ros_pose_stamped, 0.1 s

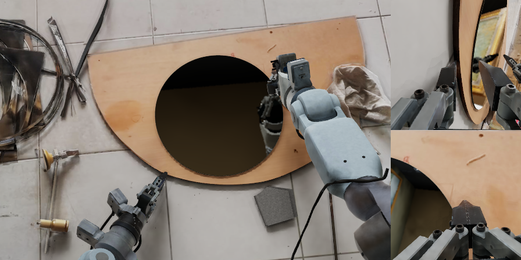R 696 -165 28, 64 13 -76, 20 -98 0, 0. L 434 125 26, 76 -46 -46, 39 -25 89, 25. Camera 134 63 1331, 31 -2 -95, -5 -100 0
right_pose: {position: {x: 0.6958, y: -0.1650, z: 0.0278}, orientation: {x: -0.933, y: -0.094, z: -0.346, w: 0.035}}
right_gripper: {position: 0.0000}
left_pose: {position: {x: 0.4337, y: 0.1251, z: 0.0265}, orientation: {x: 0.748, y: 0.416, z: 0.255, w: 0.451}}
left_gripper: {position: 0.0246}

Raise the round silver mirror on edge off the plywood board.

right_pose: {position: {x: 0.6882, y: -0.1634, z: 0.0214}, orientation: {x: -0.933, y: -0.095, z: -0.345, w: 0.034}}
left_pose: {position: {x: 0.4334, y: 0.1203, z: 0.0208}, orientation: {x: 0.748, y: 0.416, z: 0.254, w: 0.451}}
left_gripper: {position: 0.0238}
